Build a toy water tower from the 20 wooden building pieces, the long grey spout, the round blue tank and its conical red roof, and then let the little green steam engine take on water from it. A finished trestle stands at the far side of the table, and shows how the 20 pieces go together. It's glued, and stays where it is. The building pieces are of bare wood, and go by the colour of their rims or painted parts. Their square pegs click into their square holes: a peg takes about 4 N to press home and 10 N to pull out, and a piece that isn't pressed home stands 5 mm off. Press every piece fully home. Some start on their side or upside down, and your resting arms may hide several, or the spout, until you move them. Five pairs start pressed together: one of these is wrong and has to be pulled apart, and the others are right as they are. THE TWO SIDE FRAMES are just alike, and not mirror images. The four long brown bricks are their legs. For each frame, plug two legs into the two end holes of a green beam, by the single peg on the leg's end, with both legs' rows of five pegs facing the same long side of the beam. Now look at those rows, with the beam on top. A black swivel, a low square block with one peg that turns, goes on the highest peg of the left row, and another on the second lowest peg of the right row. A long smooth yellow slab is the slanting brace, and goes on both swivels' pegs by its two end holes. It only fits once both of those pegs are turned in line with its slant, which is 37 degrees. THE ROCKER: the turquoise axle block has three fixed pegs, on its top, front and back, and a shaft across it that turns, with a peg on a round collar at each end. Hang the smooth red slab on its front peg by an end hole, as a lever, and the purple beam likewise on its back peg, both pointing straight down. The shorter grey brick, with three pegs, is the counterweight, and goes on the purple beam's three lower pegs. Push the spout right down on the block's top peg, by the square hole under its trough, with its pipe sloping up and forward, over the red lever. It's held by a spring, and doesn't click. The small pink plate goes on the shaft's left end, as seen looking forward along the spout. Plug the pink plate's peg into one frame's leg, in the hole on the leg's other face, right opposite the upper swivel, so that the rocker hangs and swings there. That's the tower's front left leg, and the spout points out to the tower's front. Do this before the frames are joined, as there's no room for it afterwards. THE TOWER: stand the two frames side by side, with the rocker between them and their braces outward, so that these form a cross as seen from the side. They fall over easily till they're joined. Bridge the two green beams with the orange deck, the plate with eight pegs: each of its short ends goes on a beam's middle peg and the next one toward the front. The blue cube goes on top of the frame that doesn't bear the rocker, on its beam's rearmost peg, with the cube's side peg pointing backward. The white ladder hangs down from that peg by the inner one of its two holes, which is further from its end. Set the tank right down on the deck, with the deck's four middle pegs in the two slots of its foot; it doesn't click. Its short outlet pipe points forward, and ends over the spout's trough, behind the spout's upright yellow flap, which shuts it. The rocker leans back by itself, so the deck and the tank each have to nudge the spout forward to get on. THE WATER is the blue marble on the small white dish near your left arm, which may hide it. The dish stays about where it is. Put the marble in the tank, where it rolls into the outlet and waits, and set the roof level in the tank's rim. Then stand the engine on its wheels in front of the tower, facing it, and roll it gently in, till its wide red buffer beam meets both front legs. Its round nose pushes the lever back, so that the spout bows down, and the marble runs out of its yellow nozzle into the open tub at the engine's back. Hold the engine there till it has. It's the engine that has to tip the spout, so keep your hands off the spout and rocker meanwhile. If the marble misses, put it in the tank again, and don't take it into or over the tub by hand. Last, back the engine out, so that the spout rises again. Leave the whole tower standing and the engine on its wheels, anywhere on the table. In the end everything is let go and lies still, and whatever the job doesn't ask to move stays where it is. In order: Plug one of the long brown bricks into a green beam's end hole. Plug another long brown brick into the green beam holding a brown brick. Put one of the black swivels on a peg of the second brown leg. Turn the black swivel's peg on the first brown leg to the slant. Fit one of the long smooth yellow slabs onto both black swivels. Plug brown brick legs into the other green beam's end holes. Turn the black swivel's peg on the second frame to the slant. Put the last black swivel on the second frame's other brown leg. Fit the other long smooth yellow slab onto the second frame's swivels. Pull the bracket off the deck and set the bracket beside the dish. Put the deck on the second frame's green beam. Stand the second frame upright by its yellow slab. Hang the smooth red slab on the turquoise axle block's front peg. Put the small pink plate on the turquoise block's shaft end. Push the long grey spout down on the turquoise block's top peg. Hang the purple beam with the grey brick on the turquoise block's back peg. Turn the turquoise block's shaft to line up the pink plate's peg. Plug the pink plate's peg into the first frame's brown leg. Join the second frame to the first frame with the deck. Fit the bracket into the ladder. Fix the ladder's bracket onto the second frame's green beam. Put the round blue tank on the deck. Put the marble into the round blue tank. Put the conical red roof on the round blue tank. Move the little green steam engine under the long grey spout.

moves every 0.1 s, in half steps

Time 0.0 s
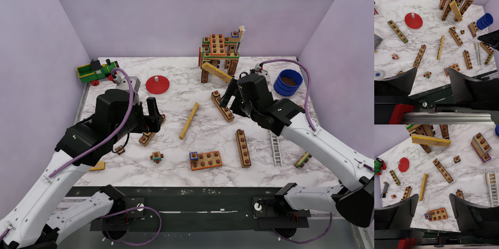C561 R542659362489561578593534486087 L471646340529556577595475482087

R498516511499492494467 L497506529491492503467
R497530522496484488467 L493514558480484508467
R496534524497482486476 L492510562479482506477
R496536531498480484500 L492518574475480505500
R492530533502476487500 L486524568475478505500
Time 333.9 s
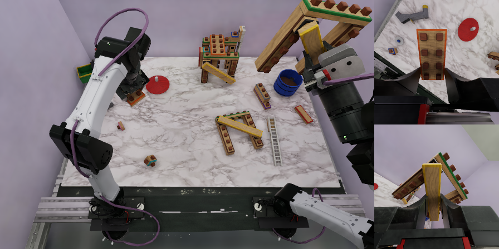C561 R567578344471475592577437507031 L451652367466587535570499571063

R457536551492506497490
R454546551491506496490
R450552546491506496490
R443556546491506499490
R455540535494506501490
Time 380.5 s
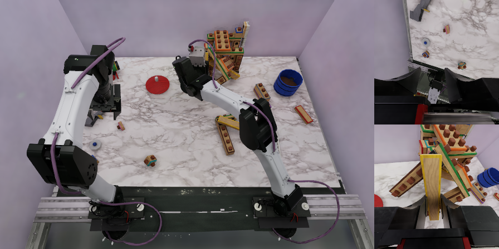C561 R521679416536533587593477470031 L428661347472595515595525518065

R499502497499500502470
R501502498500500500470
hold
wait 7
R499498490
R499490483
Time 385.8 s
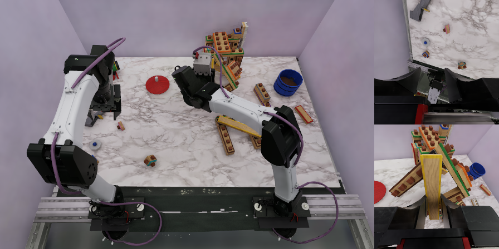C561 R524666394536532588593478470031 L428661347472595515595525518065

R500510500
R498508499
R498504499
R498504499
hold
R480482501499488497490 L497498501
R458458501502480494490 L494496501
R441436502503470492490 L492494502
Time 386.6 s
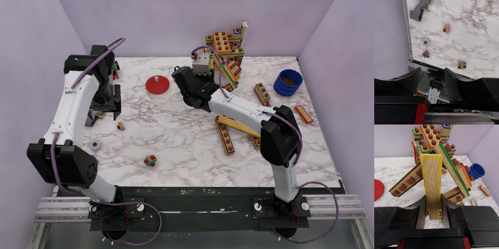C561 R524667394536532588592475471031 L428661347472595515595525518065

R427414502507464493490 L489492502
R416402500512462493490 L487490501
R420400497512462493490 L488488504
R426392496514462493490 L489486505
R430386494516462494490 L488484507
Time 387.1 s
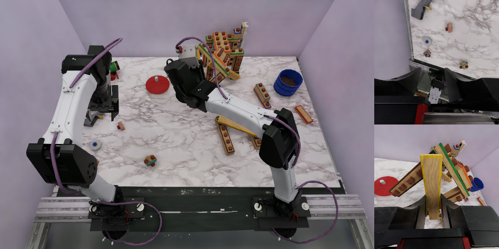C561 R512654394520528594594469489031 L426661347472595513595526518065

R431384492517462492490 L490482508
R428378488520462492490 L488482507
R425370486524460492490 L490482508
R430380487523462494490 L490484508
R416402490526460491490 L490482508
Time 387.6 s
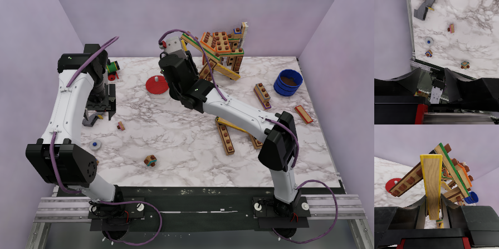C561 R502641393506520598591459503031 L424660347471595513595526518065

R402416495528458487490 L488482507
R413432497527464492490 L491484506
R407468503523468491490 L493484507
R406500505521470490490 L493484507
R402514510521470490490 L492484509
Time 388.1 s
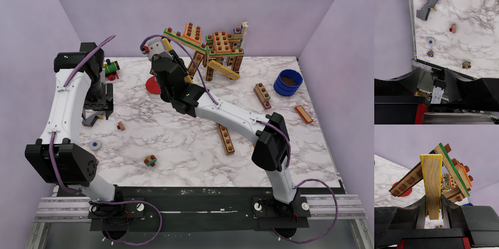C561 R490640394494513599585449512031 L422659347471595513595526518065

R399524507522470488490 L490484508
R398522502523468491490 L493484507
R401516497524470492490 L493484507
R406514493526470493490 L493482507
R407514491528470494490 L491484506
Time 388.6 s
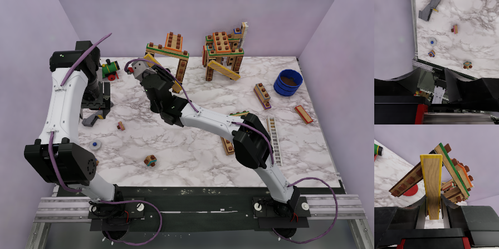C561 R478653395486510599577438517031 L420658347471595513595526518065

R411514489529470496490 L491484506
R413520486529470496490 L491484506
R417524481530470494490 L493482507
R417526476532470492490 L493484507
R423528471532470492490 L493484507
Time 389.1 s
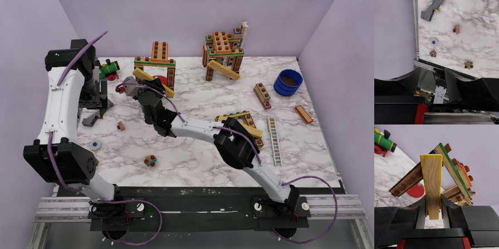C561 R466669394477503597567428518031 L418656347471595513595526518065

R427530466532470492490 L492484504
R434524466532472492490 L494484506
R444506468528474497490 L496486507
R456500473526478501490 L496486507
R463492476524478504490 L496488507
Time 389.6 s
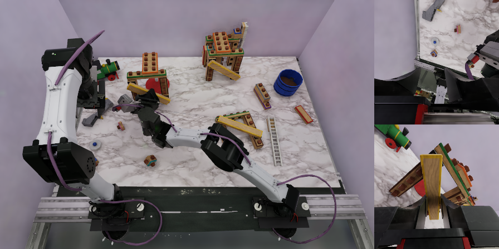C561 R459681391470498595558420516031 L416655346471595513595526518065

R467490478522480507490 L496486507
R467492478520480506490 L497488508
R468492476517480507490 L500486507
R466492475516480506490 L500488507
R466486475516480506490 L500488507
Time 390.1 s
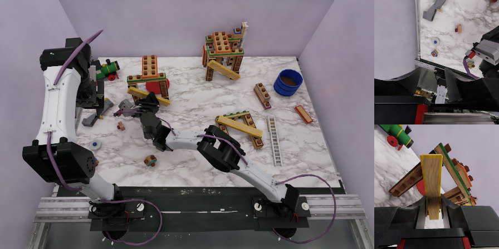C561 R459685391470495595557419514031 L416655346471595513595526517065

R466484475516480506490 L497488508
R466486475516478506490 L497488508
R467486478514478504490 L498490506
R467484478514480504490 L501492506
R467484478512480503490 L502494504
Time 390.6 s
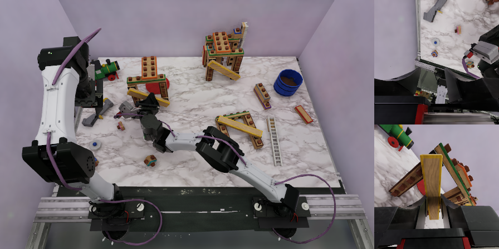C561 R459686390469492595557419512031 L415654347472595514595526518065

R468484479512480503490 L501494503
R468484479511480502490
R468484479511480502490
R470484480509480504490
R475484483507484504490
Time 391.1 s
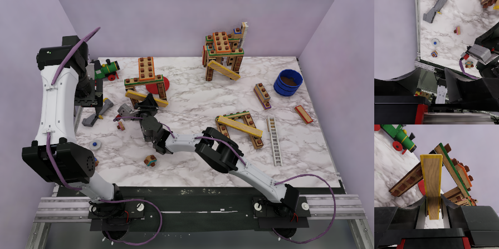C561 R456686388464490593556418513031 L415654347473595515595525517065

R482484491507488504490
R491484499504494505490
R501488503
R504492505
R506496506
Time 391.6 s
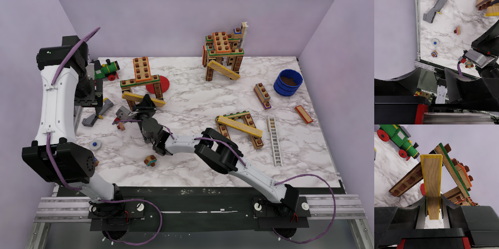C561 R454684387460487591557419514031 L415654347473595515595525517065

R506498506
R506496506
R506498506
R506498506
R505498503
R503498502
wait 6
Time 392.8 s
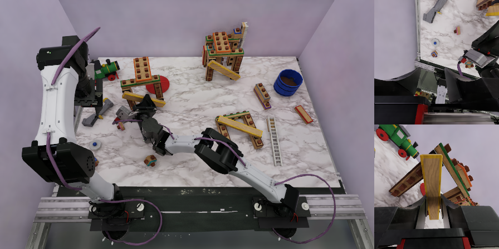C561 R454685387461488591557419514031 L415654347473595515595525517065

R501504503
R502508504
R504514505
R504520505
R504526505500502500490
R504528505
R502526504
R502520504
R502512504
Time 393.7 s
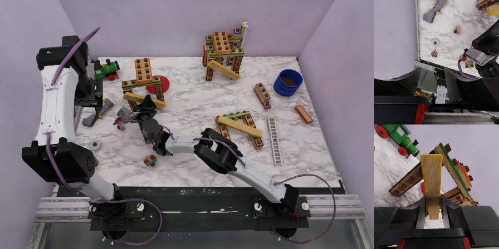C561 R454686387461488591557419514031 L415654347473595515595525517065

R501512503
R501512503
R501512503
R499510504
R499510504
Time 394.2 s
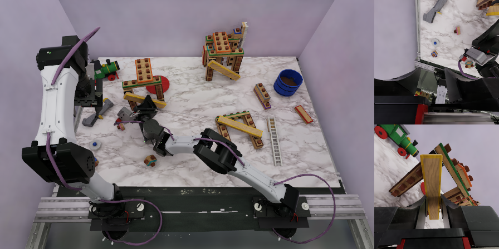C561 R455687387462486591558420513031 L415654347473595515595525517065

R498508503
R501508503
R501508503
R501508503
R499508502
R499508502
R501508503
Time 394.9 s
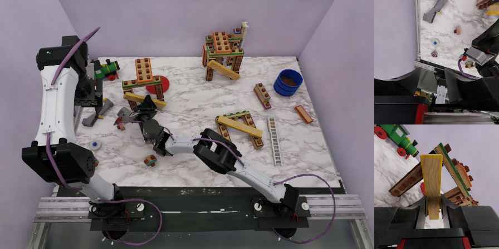C561 R455687387462486591558420512031 L415654347473595515595525517065

R499508502
R500508500
R500508500
R500508500
R500508500
R500508500
R500506500
R500506500
R500506500
R500506500
R500506500499500497537
R500506500499500497537
R500506500499500497535
R498504496
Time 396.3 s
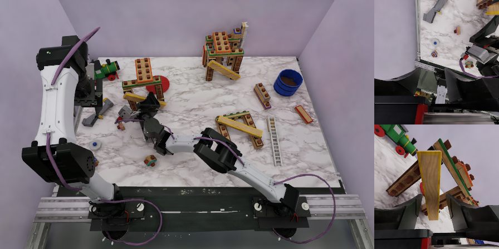C561 R456687389462487592558420512067 L415654347473595515595525517065

R494504491
R494502491
R496502495
R496502495
R496502495
R496502495
R496502495
R498500496
R496498495
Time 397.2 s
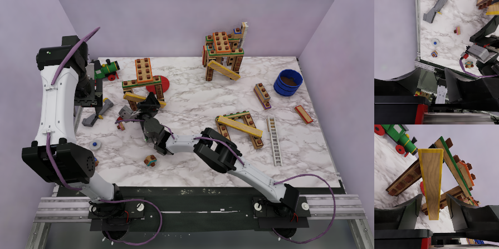C561 R456688389462487592558419512067 L415654347473595515595525517065

R496498495
R498498496
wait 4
R501500488
R501500474
R504502462
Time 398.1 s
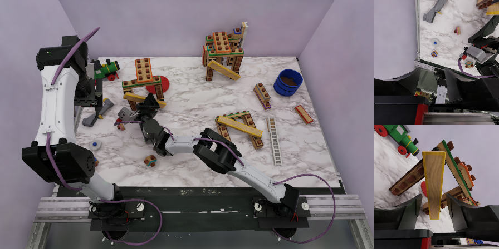C561 R455689387461488591557419513067 L415654347473595515595525517065

R509500453
R516488451
R519470453502502508500
R522464449500502507500
R523454448500504507500
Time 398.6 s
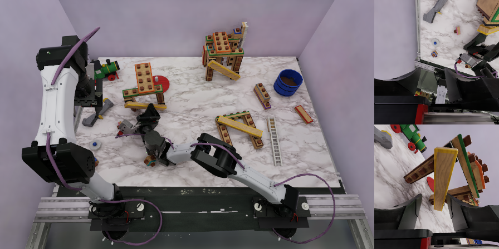C561 R456694377459490591553416515068 L415654347473595515595525517065

R529418459502504511500
R535388473503504514500
R548354482504506515500
R544356498505508518500
R553336499506508521500
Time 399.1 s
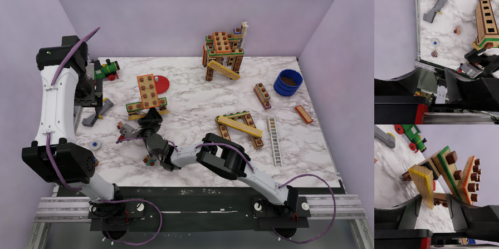C561 R460686370457493590550415517068 L415654347473595515595525517065

R542362502507508522500
R561356495505506518500
R574348489504506515500
R604354495502510511500
R585384502501510510500
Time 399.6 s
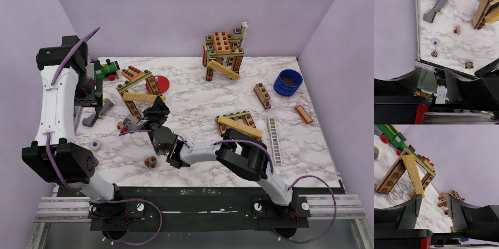C561 R469664367458488590555418515068 L415654347473595515595525517065

R595402513497514508500
R594456536493518500500
R600494555487522494500
R599502568485524497500
R592512571484526499500
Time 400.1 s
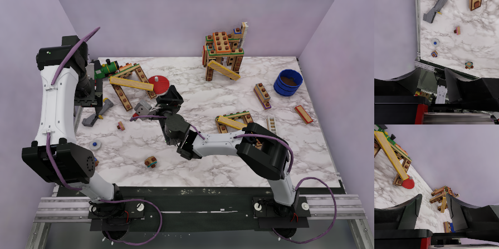C561 R481657373465491593555418513068 L415654347473595515595525517065

R587516568483524501500
R583516567484524502500
R581516566485526504500
R581516566487526506500
R580516568488526507500
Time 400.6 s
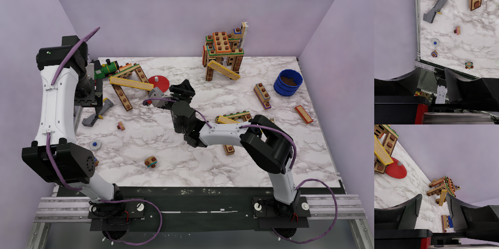C561 R495665387478502598553416513068 L415654347473595515595525517065

R578516566488528507500
R578518566488528507500
R576524563488528507500
R578536559487528506500
R582540557485528504500
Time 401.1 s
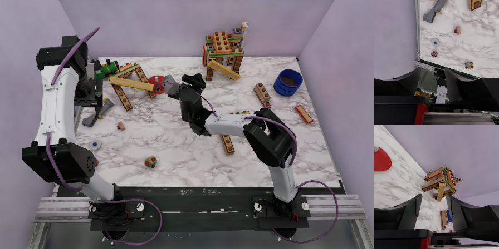C561 R508669399492508599555417512068 L415654347473595515595525517065

R580536553488528504500
R583532553488528504500
R587530550489528505500
R584528546489528505500
R589530547489530505500
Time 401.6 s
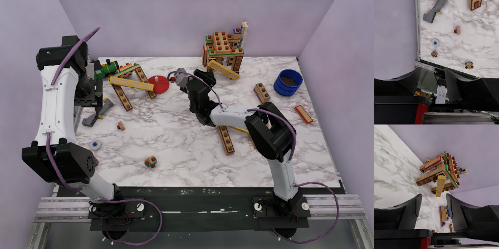C561 R521676408505516599556418511068 L415654347473595515595525517065

R585530545491528506500
R582528540491528506500
R571522530494524506500
R558516529496520507500
R547510527498516506500
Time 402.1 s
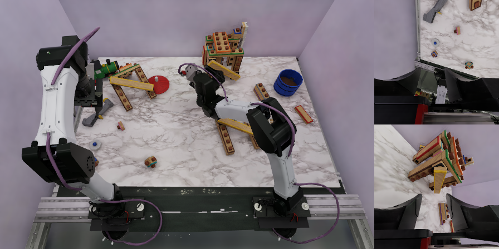C561 R533681414515522596557418509068 L415654347473595515595525517065

R540508527499514504500
R537506524499512504500
R533506522499510504500
R528504519501510506500
R526502519501508506500
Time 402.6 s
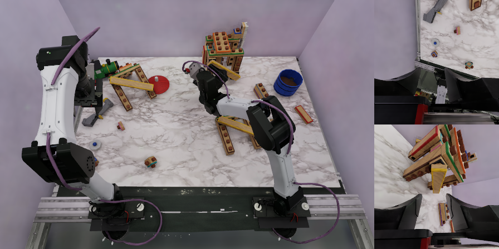C561 R537684418518523596557418509068 L415654347473595515595525517065

R526502519501508506500
R526502519501508506500
R522498517501508506500
R520496513503508507500
R515494510503506507500
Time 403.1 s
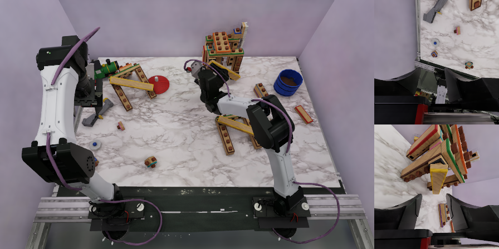C561 R538685419519523595557418509068 L415654347473595515595525517065

R514494507503506507500
R514494507503506507500
R514494507504506505500
R514494507502506504500
R511494505502506504500
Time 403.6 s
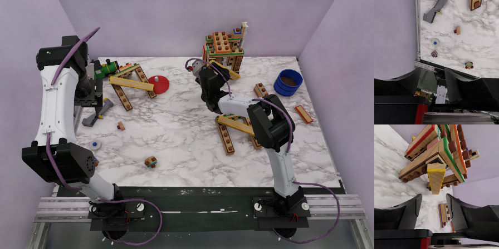C561 R540684420520523595559420507068 L415654347473595515595525517065

R506496502
hold
R502504497
R502504497
R501504498
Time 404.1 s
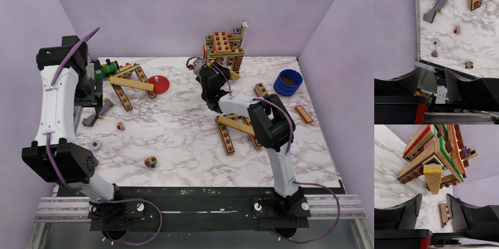C561 R540684421521523595560420506068 L415654347473595515595525517065

hold
hold
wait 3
R507502512
R513510523498500499500
R517512533
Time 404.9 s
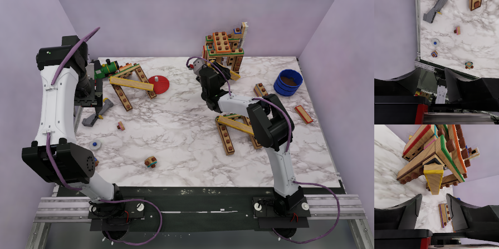C561 R541685422523523595560420505068 L415654347473595515595525517065

R522514536
R517512528
R509510523
R501508520498494496500
R498506521498494496500
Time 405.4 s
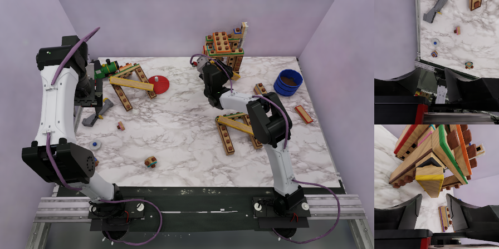C561 R544687426524523594561421504068 L415654347473595515595525517065

R503508521498494496500
R506508521498494496500
R508508520498496496500
R505504518498496496500
R501502513499494497500
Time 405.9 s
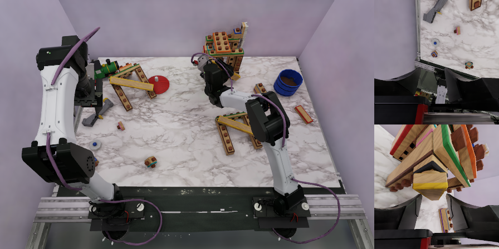C561 R546688430525523594560420504068 L415654347473595515595525517065

R497500508498494496500
R497500505499494497500
R497500505499494497500
R497500505498494499500
R498500503
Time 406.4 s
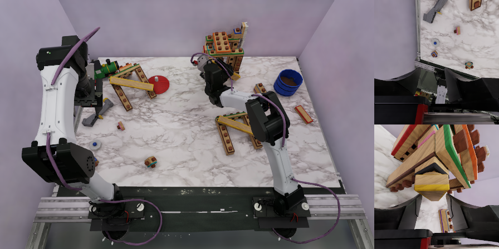C561 R545688430523524594560420505068 L415654347473595515595525517065

hold
hold
hold
hold
hold
